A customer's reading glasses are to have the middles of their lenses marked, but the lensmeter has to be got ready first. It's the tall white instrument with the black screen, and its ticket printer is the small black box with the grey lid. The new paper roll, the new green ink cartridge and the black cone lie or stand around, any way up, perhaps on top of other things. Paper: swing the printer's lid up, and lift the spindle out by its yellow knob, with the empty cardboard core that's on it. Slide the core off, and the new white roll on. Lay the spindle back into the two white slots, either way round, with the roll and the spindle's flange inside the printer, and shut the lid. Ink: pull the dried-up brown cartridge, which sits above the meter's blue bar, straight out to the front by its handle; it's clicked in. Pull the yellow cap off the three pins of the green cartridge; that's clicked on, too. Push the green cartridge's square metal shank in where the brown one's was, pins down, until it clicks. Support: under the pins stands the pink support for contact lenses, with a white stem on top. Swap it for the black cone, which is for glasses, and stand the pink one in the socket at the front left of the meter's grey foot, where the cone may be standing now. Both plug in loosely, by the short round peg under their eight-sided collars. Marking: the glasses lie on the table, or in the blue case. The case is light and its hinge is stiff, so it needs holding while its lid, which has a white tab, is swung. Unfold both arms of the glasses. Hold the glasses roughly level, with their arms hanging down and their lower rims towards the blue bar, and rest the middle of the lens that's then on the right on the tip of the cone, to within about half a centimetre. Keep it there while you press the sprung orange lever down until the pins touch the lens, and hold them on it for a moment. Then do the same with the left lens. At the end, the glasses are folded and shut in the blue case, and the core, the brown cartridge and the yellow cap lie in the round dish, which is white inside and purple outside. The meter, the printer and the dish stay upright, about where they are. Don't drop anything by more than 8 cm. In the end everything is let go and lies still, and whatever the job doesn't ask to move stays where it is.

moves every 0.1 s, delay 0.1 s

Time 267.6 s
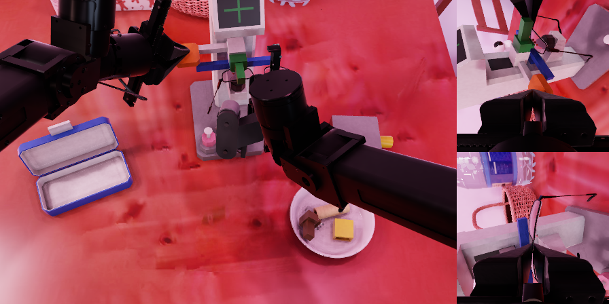C562 R513636358483539591499592460002 L487627364563552557461585466000

L497512496496500502500
L497512496496500502500
L498512496496500502500
L498512496496500502500
L497512496496500502500
L497512496496500502500
L498512496496500502500
L498512496496500502500
L497512496496500502500
L497512496496500502500
L498512496496500502500
L498512496496500502500
L498512496496500502500
L497512496496500502500
L497512496496500502500
L498511497496500502500
L498511496496500502500
L498511496496500502500
L498503497496500502500
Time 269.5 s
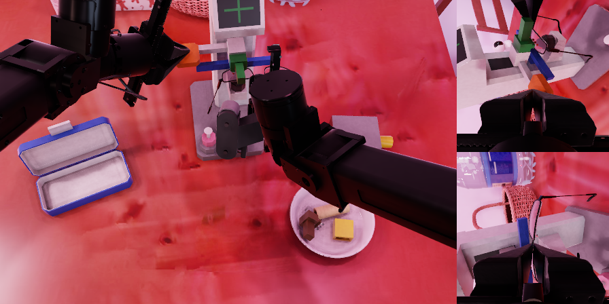C562 R513636358483539591499592460002 L487627364563552557461585466000

L497495497496500502500
L497486496497500502500
L498483496
L498486497
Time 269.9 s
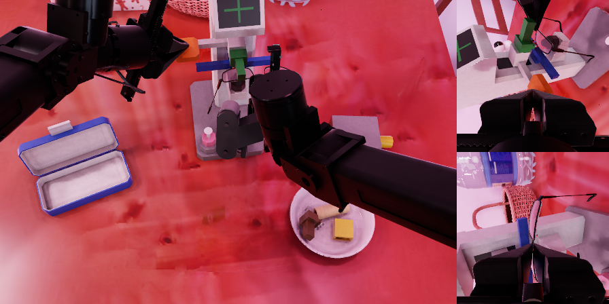C562 R513636358483539591499592460002 L487622363563554556460584464000

L498488497
L498489498
L498492499
R500496500 L499494500
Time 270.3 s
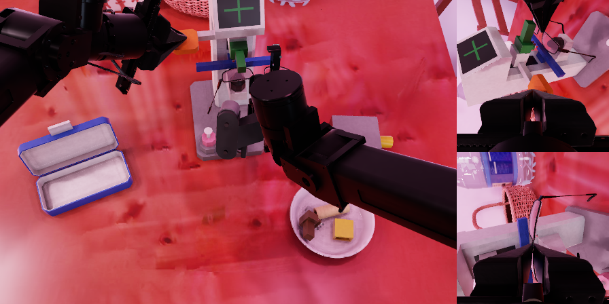C562 R513636358483539591499592460002 L487618363562556555459583462000

R500494500 L499497500
R500492500 L499497501
R499489501 L499497501
R498487501 L499497501
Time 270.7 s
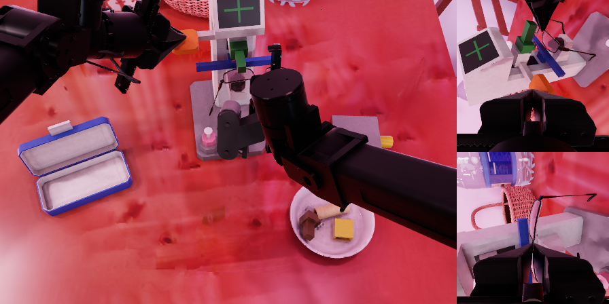C562 R513636358484541590500591459002 L486618362562556554459583461000

R498486502 L500497501
R498487502 L500497501
R498490502 L499497501
R498491503 L499497501
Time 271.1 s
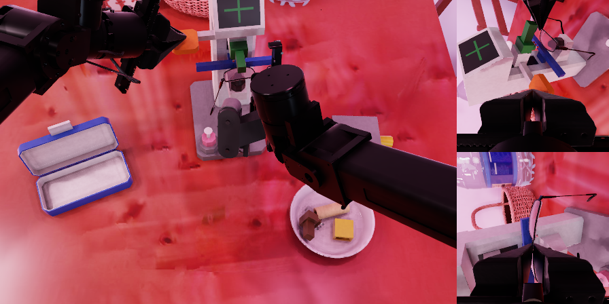C562 R514634357484541590501591458002 L486618362562556554459583461000

R498491503502500502499 L500497501
R497491503502500502499 L500497501
R497491503502500502499 L499497501
R498491503502500502499 L499497501
R498492503502500502499 L499497501
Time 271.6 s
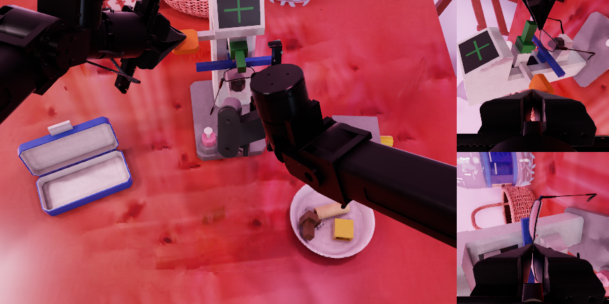C562 R514634358484542590501591458002 L486618362562556554459583461000

R498491503502500502499 L500497501
R498491503502500503499 L500497501
R497491503503500503499 L499497501
R497491503503500503499 L499497501
R498491503503501503499 L500497501
R498492502 L500497501
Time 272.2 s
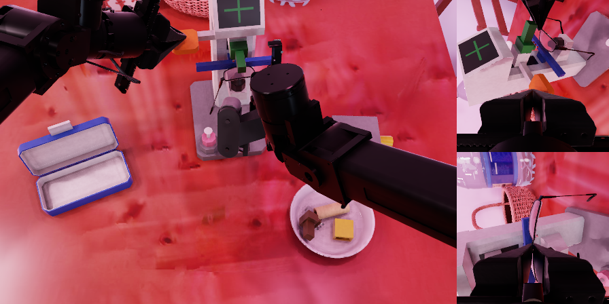C562 R513634358484541590501591458002 L486618362562556554459583462000

R498492502 L500497501
R498492502 L500497501
R498492503 L500497501
R499493503 L499497501
R499493502 L499497501
R499494502 L500497501
R499494502 L500497501
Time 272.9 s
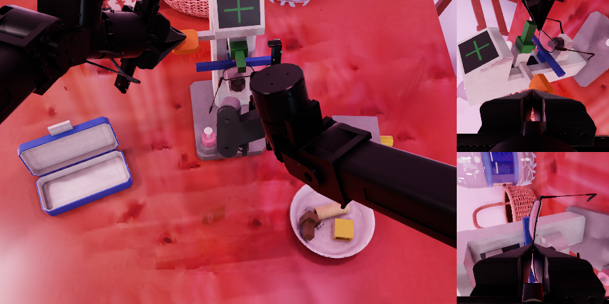C562 R513633358484540590500591459002 L486618362562556555459583462000

R499494502 L500497501
R499494502 L500498501
R499494502 L500498501
R499494502 L500498501
R499495502
R499496502
R499497501
hold
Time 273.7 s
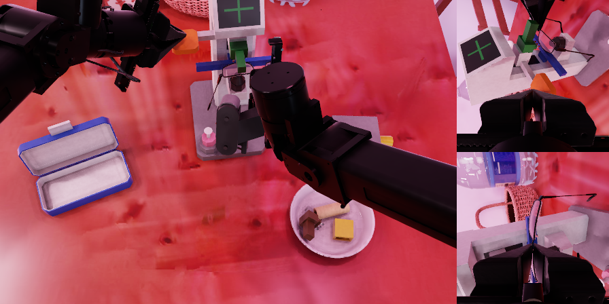C562 R513632358484539590499592460002 L486617363562556555459583462000

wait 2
R501498492500500498499 L495490495
R503497483500500496499 L490480490
R504499477500500495499 L487475481499503499500
R505503477499500494499 L486476474499506498500
